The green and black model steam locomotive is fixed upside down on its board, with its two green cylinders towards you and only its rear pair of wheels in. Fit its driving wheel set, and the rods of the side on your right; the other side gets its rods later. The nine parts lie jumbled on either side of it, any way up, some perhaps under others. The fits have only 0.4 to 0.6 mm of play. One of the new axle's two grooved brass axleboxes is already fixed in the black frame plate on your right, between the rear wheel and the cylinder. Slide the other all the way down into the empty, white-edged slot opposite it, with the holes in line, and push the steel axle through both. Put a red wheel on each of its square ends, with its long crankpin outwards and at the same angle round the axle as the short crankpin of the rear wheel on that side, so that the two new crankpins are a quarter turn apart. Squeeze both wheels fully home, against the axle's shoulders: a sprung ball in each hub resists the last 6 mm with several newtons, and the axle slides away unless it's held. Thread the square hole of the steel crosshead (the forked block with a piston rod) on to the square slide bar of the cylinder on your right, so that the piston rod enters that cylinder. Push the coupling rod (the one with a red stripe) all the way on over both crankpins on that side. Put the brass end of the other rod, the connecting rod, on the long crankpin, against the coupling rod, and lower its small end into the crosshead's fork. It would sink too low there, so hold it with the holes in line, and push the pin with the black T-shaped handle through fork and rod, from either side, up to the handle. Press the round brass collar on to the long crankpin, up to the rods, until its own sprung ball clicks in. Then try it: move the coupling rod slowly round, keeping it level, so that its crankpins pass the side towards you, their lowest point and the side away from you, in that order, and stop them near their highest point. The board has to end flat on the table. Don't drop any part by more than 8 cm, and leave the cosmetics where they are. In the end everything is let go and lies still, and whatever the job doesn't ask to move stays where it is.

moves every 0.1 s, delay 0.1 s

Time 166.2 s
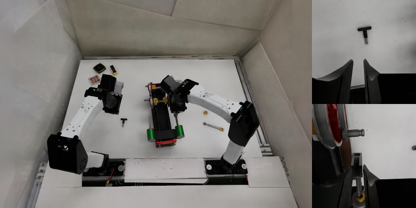C559 R521705361499594535599497510018 L444703359507592537598500480019

R503502469496500499490
R504502468495500499490
R504502465494500499490
R500500500500500500490
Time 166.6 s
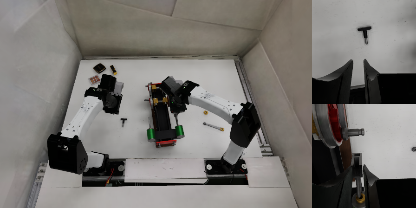C559 R521705361499593537599497510018 L444703359507592537598500480019

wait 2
R499500498
R499500501
R500500504
R500500504
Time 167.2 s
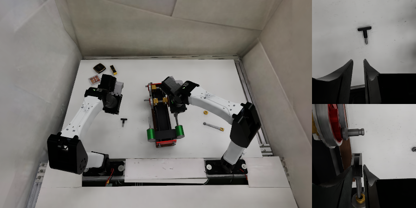C559 R521705361499593537599497510018 L444703359507592537598500480019

R499499507
R499499510
R498499513
R499499515503500500490
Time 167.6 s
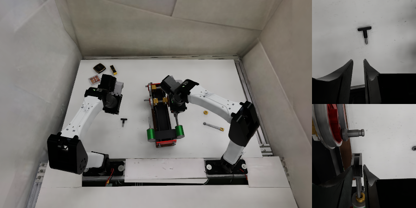C559 R521705361499594534599498510018 L444703359507592537598500480019

R499499514504501500490
R499499514505501500490
R498499514506501500490
R499499514506501500490
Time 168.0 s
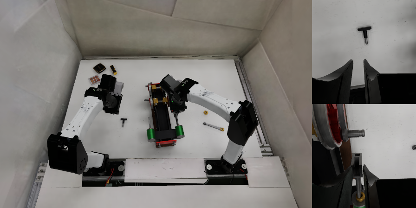C559 R521706361499595532599497511018 L444703359507592537598500480019

R499499514506501500490
R499499514506501500490
R498499513506501501490
R497499512505500501490
R497499512505500501490
R498499511505501501490
R498499510505501501490
R498499508504501501490
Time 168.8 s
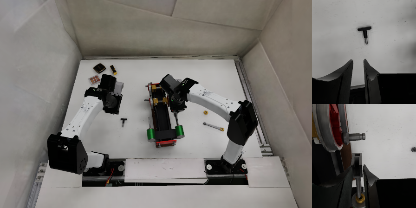C559 R521705363499594535599497511018 L444703359507592537598500480019

R499500504
hold
R502501497
R505502494497500498490
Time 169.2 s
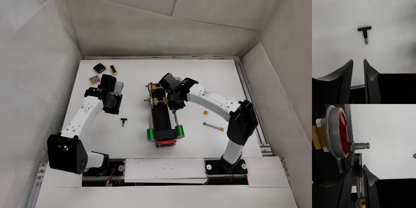C559 R519705366496592539599500511018 L444703359507592537598500480019

R506502493497500497490
R506502493497500497490
R506502493497500497490
R505502494498500498490
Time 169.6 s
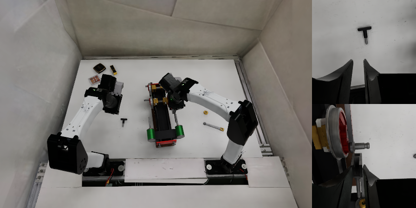C559 R519705365497592538599499511018 L444703359507592537598500480019

R504501495
R502501497
R502501498
hold
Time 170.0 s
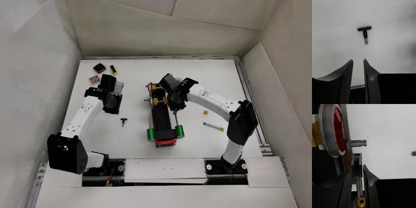C559 R520705365498593537599498511018 L444703359507592537598500480019

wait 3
R500498501499500500490
R500498502499499501490
R499497501497497501490
R500496500495495502490
R499496500495496502490
R499496500496496501490
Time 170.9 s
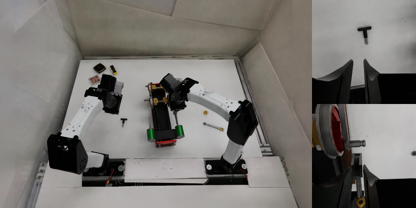C559 R521706365497594535599499511018 L444703359507592537598500480019

R497496500497496501490
R497496500498497501490
R497497500498497501490
R498498501
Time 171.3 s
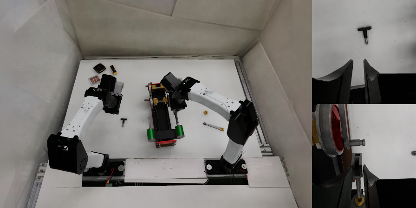C559 R521705364496594533599500513018 L444703359507592537598500480019

R498497503
R498497503
R498497503
R498497503
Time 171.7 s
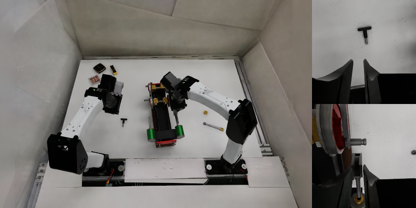C559 R520706364496595531599499515018 L444703359507592537598500480019

R498497503
R498497503
R498498503
R498498500
R498497495502500500490
R499498494
R500498493
R502498493
R502497492
R502497490
R501497488
R501497486
R500497485
R501498486
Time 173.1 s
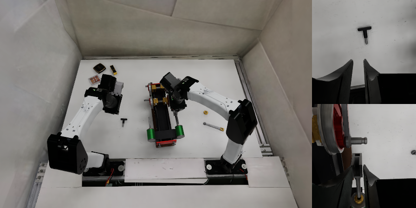C559 R520706363496595531599499515018 L444703359507592537598500480019

R500498487
R501499488
R502500489
R503499488
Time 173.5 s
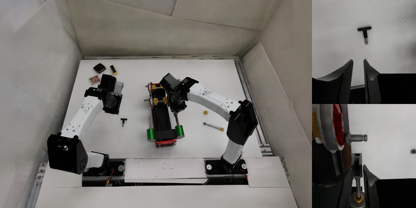C559 R520705362497595532599498515018 L444703359507592537598500480019

R504499488
R504498487
R504498487
R502497487
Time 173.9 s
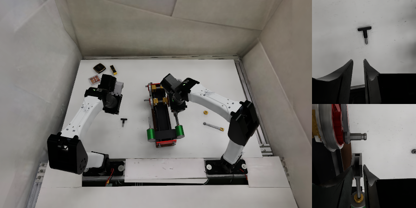C559 R521705362496595532599499515018 L444703359507592537598500480019

R501497486
R501498486
R501498486
R502498486
R502498486
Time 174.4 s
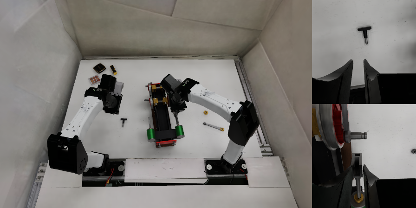C559 R521705362496594533599499515018 L444703359507592537598500480019

R502498486
R501498488
R500500500500500500490
R500500500
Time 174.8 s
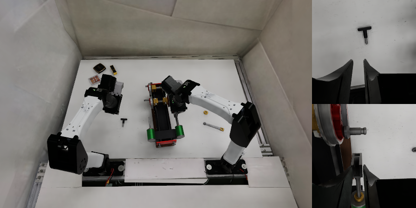C559 R521705360497594534599498514018 L444703359507592537598500480019

R500500503
R500500503
R500500503
R500500503
R499500503
R499500503
R500500503
R500500503
R499500503
R498500502
R499500499
R499500496
R500500496
R500500494
R501500491
R501500490
R502500487
R502501485
R502501485
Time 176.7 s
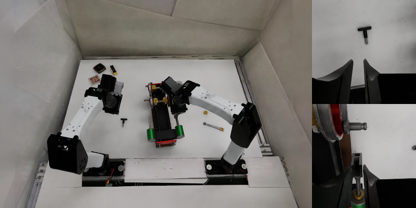C559 R521705358497594533599498515018 L444703359507592537598500480019

R502501485
R502501485
R502501486
R502501486
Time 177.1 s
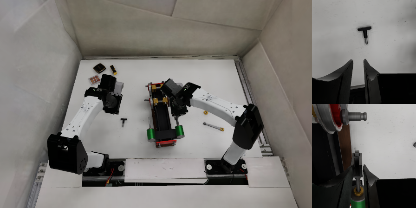C559 R521705356496594533599499515018 L444703359507592537598500480019

R502501486
R502501486
R501501489
R501501491
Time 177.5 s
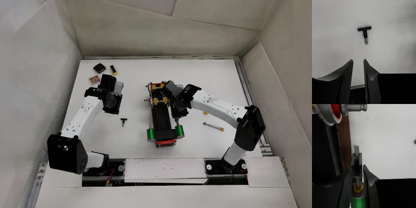C559 R522705354496594533599499515018 L444703359507592537598500480019

R501501493
R501501493
R501501493
R501501493
R501501494
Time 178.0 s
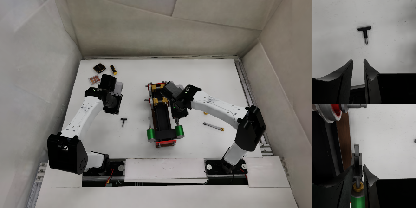C559 R522705353496594533599499515018 L444703359507592537598500480019

R501501498
R500501500
hold
hold
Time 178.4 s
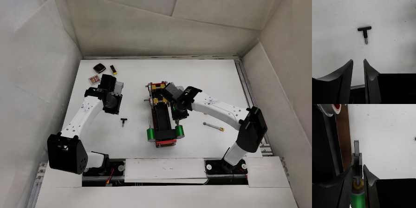C559 R522705351496594533599499515018 L444703359507592537598500480019

R499500501
R499500500
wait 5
R499500499
hold
hold
hold
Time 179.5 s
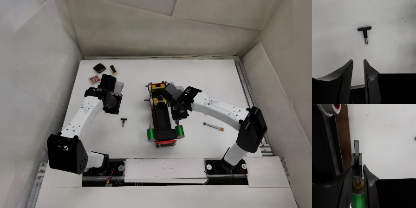C559 R522705351497594534599498514018 L444703359507592537598500480019

hold
hold
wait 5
R499500500501500501514
R499500500501500501513
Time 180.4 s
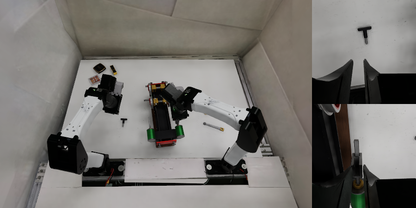C559 R522705351497594534599498514018 L444703359507592537598500480019

R499500500501500501512
R501503501
R504507502
R504508502499501497500
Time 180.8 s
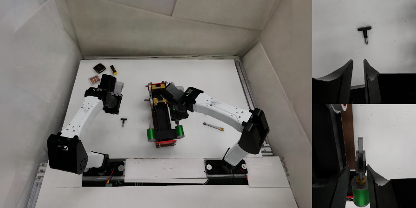C559 R521703351493593535599501515030 L444703359507592537598500480019

R504508502499501497500
R503507502499501497500
R503506502
R503493498
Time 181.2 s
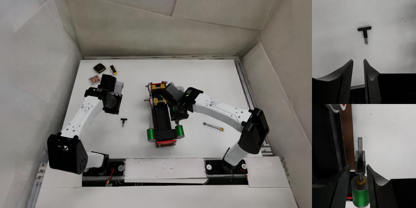C559 R521704350494594535599500515030 L444703359507592537598500480019

R504478493
R514464493
R523454496500503499500
R544459500499513501500
